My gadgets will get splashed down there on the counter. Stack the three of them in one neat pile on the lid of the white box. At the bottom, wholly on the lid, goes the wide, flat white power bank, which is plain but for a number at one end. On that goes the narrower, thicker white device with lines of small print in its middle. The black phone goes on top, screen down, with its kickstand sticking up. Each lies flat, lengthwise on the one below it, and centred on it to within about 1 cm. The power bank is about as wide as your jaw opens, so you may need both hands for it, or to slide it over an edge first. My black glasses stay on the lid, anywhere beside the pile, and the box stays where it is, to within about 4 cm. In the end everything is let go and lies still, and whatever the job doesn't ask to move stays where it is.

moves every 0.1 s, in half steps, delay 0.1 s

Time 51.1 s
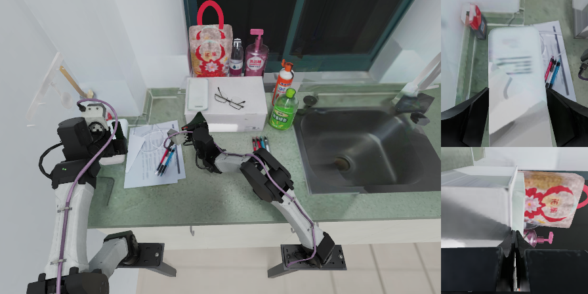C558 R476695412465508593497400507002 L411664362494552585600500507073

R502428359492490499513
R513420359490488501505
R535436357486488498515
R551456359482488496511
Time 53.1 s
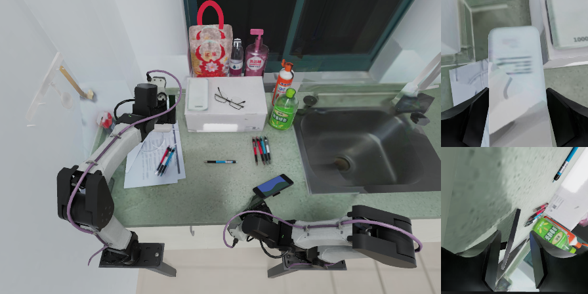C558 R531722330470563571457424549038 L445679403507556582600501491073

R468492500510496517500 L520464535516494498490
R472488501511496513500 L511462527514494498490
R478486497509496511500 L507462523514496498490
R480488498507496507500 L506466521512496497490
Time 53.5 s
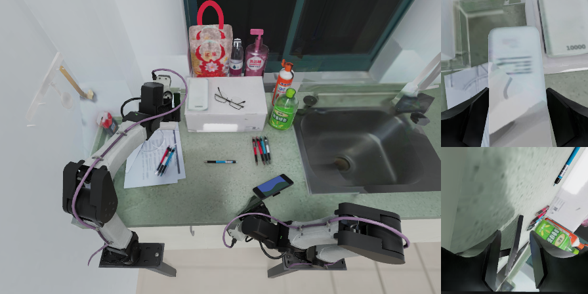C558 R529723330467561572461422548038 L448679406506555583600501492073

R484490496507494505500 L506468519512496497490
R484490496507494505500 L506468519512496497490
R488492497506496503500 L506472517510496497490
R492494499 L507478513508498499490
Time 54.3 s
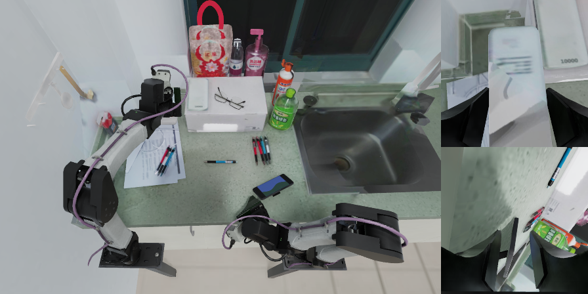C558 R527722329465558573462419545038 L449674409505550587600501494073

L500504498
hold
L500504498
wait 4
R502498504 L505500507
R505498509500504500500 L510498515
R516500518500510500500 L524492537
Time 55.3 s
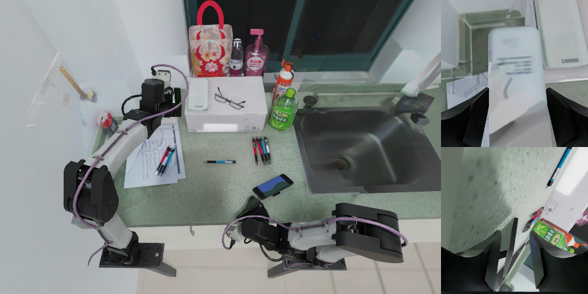C558 R527722330465558573461419545038 L449675410505550587600501494073

R525500525500514502500 L534484554
R532500532500520502500 L546482568500498500490
R536498534500520502500 L554488573
R538500533500520502500 L559502567494496501490
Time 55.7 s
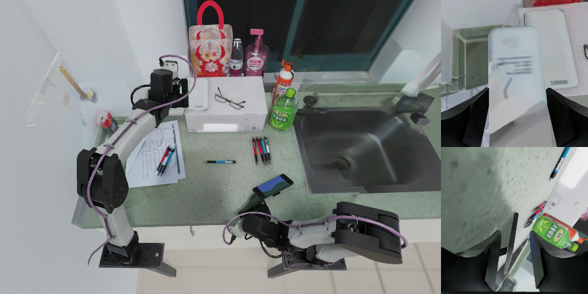C558 R531722333469558576464419547038 L456672420506547588600501493073

R538500533500522502500 L557514563492496501490
R537500530500520502500 L550528552490494503490
R537500528500520502500 L545536544490494503490
R531498524500516502500 L532544534489494505490
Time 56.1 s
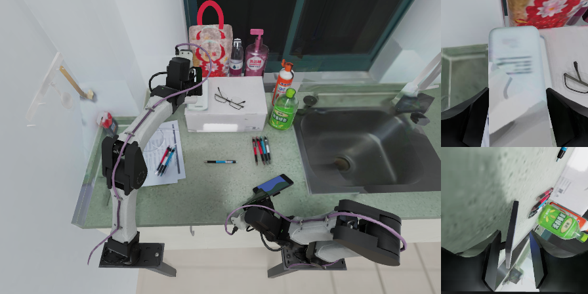C558 R537722338479558579470420551038 L469673435506546589600500493073

R524498517500512502500 L523548529489494505490
R513500512500508502500 L512548521492496503490
R507500507 L504546519492496503490
R505500505 L497534510494496503490
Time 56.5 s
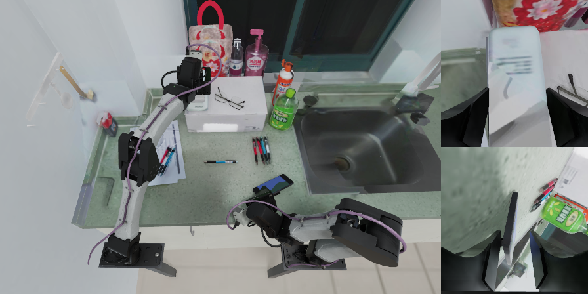C558 R540722340482558579472420552038 L474680440505548587600500494073

R505498505 L497520510
R505498505 L496508502
R505498505 L494498499
R504498504 L494496497
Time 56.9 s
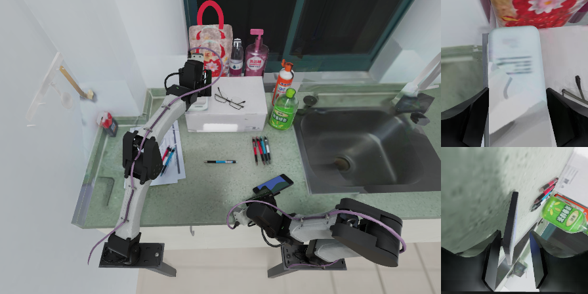C558 R540722340483558580472420553038 L474683441504549587600501495073

L494496497
L494496497
L494496497
L494498497
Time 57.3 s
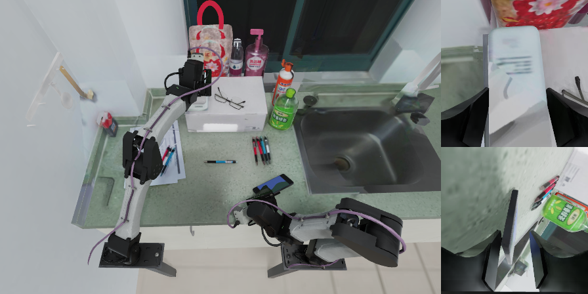C558 R540722340483558580473420553038 L474682441504548587600501495073

L495504495
L496506496
L496506496
L498504498
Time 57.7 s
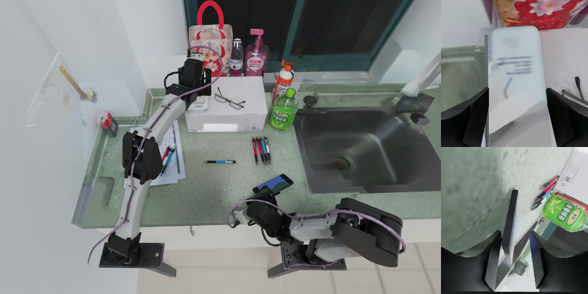C558 R540722340483558580473420553038 L473682441503549587600501496073

hold
hold
hold
hold
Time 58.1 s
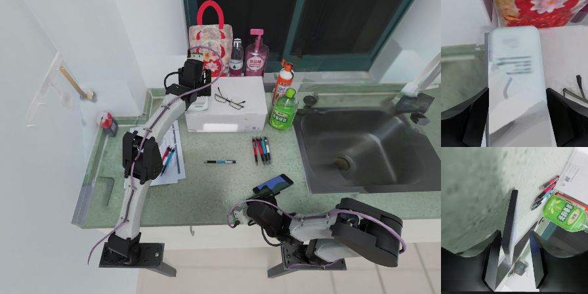C558 R540722340483558580473420553038 L473683441503550587600501496073

R498500500500500502462 L500504500
R498500500500500500462 L502508500498500500490
R500500500500500500480 L502516500496500502490
R500500500500500500494 L502524500494500501490
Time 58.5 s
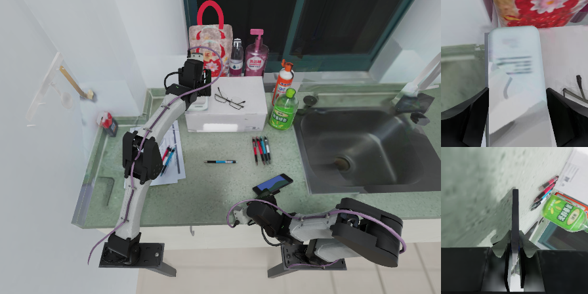C558 R540722340483558580474419553007 L473683441503550587600501496073

R502502500500498500494 L502526500
R502502500500498498494 L500526498
R500494500 L500516498
R500486500 L500512500
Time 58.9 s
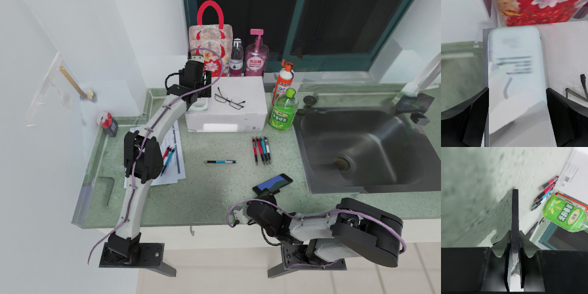C558 R540722340483558580474419553007 L473685441503551586600502496073

R495464505 L500512498498502502515
R493442511 L502512498498502502515
R488414517502502500494 L502512498498502502513
R492400517 L499522492494502503500
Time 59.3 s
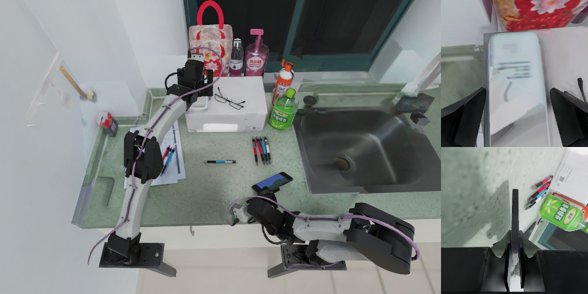C558 R538714342480557580477418553007 L474683442503548587600501496085

R492406515493506507494 L498524486492502503500
R492418515488510517494 L498518484492502503500
R480444516479518540494 L499502478492502503500
R466460516473524561494 L499484472492502503500
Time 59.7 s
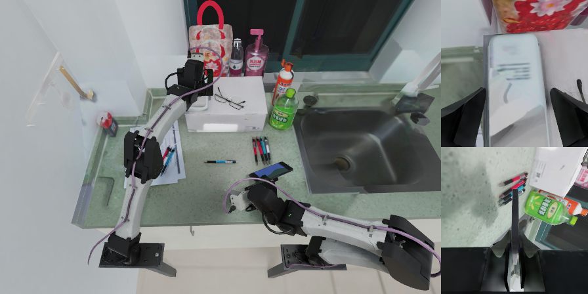C558 R535698346478556580489417555007 L474684442503549587600501496085

R447466520468530583494 L499464458492502503500
R431466524465534597494 L500444446492502503500
R418460529462536604494 L498424427494502503500
R412454530459534610494 L496416411
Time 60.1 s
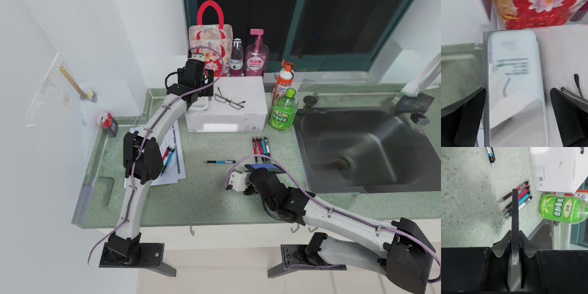C558 R529692350468557576533431565007 L475679439503549587600501495085

R408442531458532614494 L487432390494500501500
R403430533456530616494 L482458377492498503500
R397426540456528618494 L477482372490498503500
R392424546456526622494 L478488379494498501500
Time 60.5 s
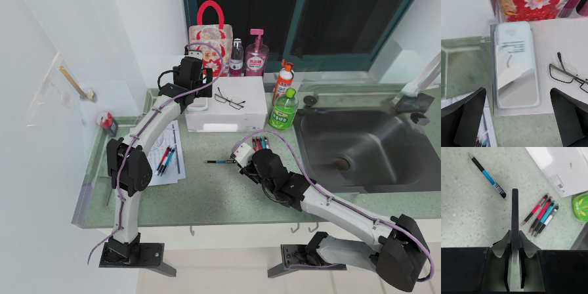C558 R521687354457555572568466565007 L473669424503550587600502495085

R393436552455522624494 L482490381496502500500
R395444556455518626494 L485488384498506498500
R400448559453514625494 L507482388500518496500
R406444559455510628494 L527480390502530496500
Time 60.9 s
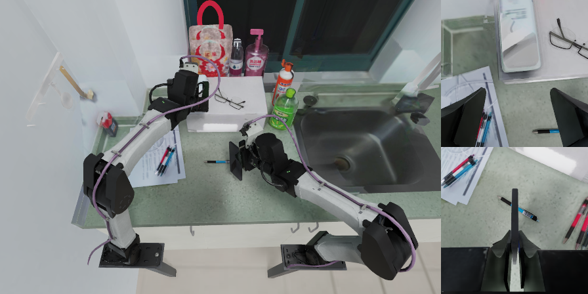C558 R512685362445547569583521552007 L471666406505551586600503493085

R423442551453504627494 L553476391502546496500
R439442543451498627494 L571476390500560496500
R460446530447490623494 L578476384502568496500
R474446517446484618494 L579480378502572498500
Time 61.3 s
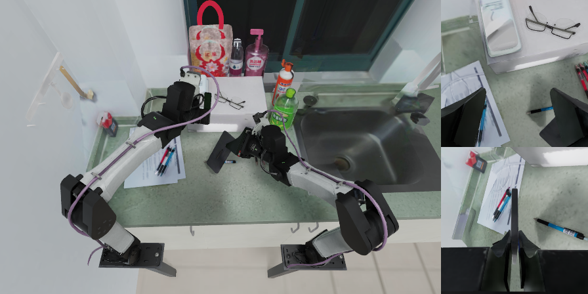C558 R504686373430529565556578526007 L479659389525547585596500472085

R488446503449478605494 L573490378502572498500
R497444490457474594494 L568494381504572498500
R500446480469474573494 L560518400502560500500
R501452476479476556494 L558536420502550500500
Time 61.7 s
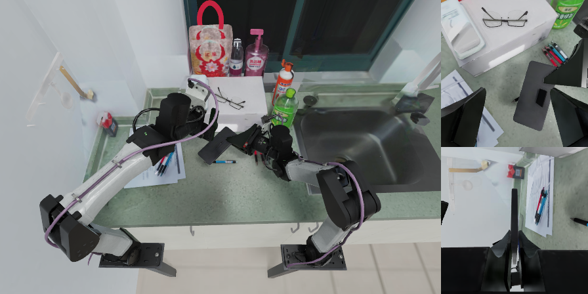C558 R506684377420513558517599502007 L488655373550542576584500445085

R495460473492480537494 L550554448500536502500
R493472475497484524494 L542564469498524502500
R492484479500488514494 L530552481498516502500
R494494483501490510494 L524542487498514500500
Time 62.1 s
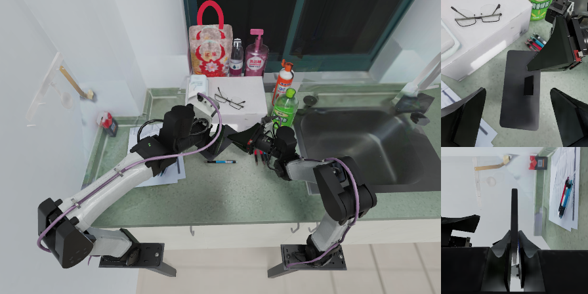C558 R506679376416505554504600498007 L493661368557542570577501437085

R496498485501492508494 L518534488498512502500
R495500487501492506494 L514536487496512504500
R497500490502494504494 L512536485494512503500
R499496494504496504494 L510536485493510505500
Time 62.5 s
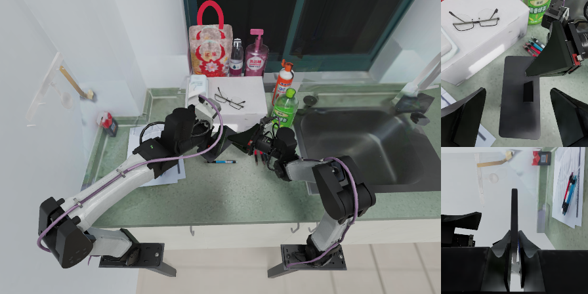C558 R505680375414503552502600497007 L494660368558539571577501436085

R498494496 L510540483491510505500
L508540483491510507500
L508534485491510505500
L505522491496508504500
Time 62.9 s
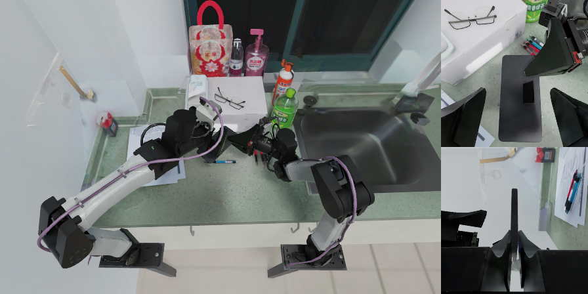C558 R505679374413501550500600499007 L495662367560540569575500434085

L503518494496504504500
L500514498
L500508500
hold
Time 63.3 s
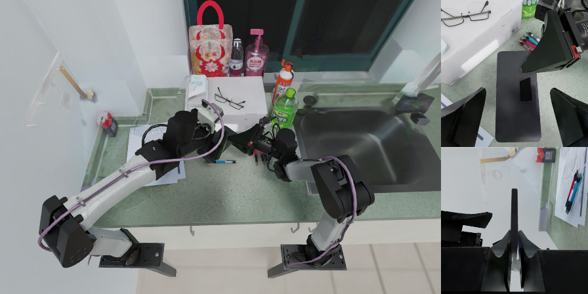C558 R505678374413500550500600499007 L496665366561542567574500433085

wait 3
L500508502
L503514506
L507532511500496500500
L510548515500494500500
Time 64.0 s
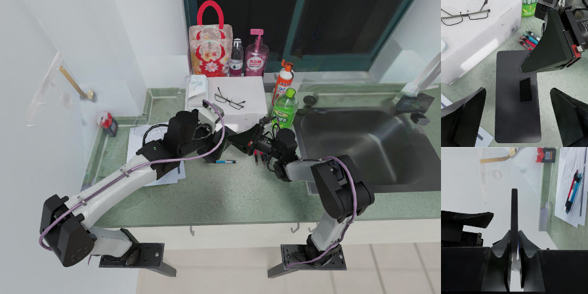C558 R505679374413501550500600499007 L496666367561543567574500432085

L508550515502494498500
L506540517504492496500
L504518517509492493500
L504504519509492491500
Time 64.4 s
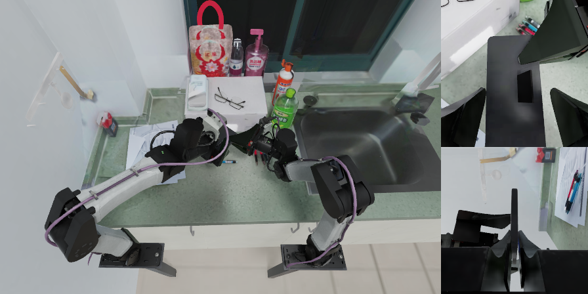C558 R505679374413501550500600499007 L497678366560547564573500432085

L502492518509492493500
L500488518509492493500
L498486516507492495500
L496488516505492495500
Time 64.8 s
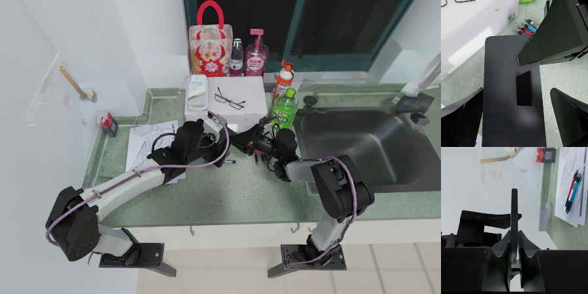C558 R505679374413501550500600499007 L498678366561545565573500432085

L496490514504492496500
L496490514504492496500
L496490514504492496500
L497494510502494496500
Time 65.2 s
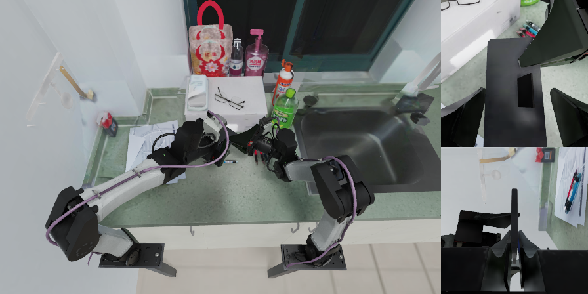C558 R505679374413501550500600498007 L498677367560544566574501433085

L497496506
hold
hold
L498504500
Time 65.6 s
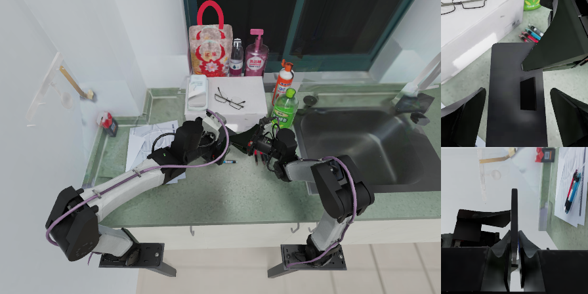C558 R505679374413501550500600498007 L498676368560542568575500434085

hold
hold
hold
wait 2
L500500500500500500471
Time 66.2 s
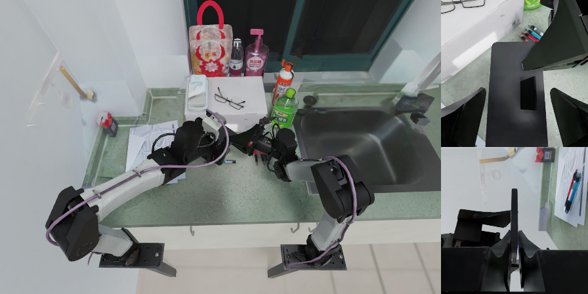C558 R505679374413501550500600498007 L498677368560543568575500434085

L500500500500500500471
L500500500500500500480
L502500498500502500486
L502500498500502500486
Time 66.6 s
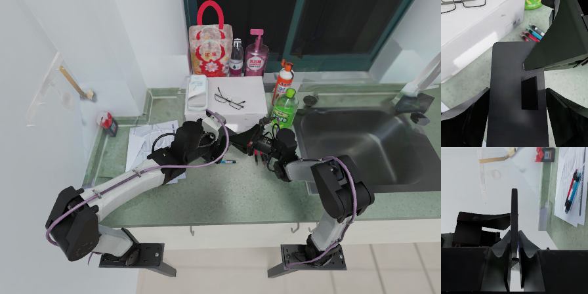C558 R505679374413501550500600498007 L497677368559543568576500435071

L502500498500502500486
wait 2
R500502500500500500540
R500506500500500500540
R508508497500500500540
R517512492500500500516 L500488502
R537524478498500498511 L500484502
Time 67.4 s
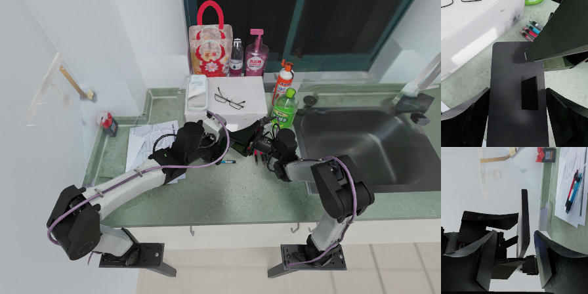C558 R505679374413500550500600499053 L497679368559544568576500435071

R556528470 L502484502
R572520456 L502484500
R577500447506496501500 L502484500
R578476439512494503500 L500478502
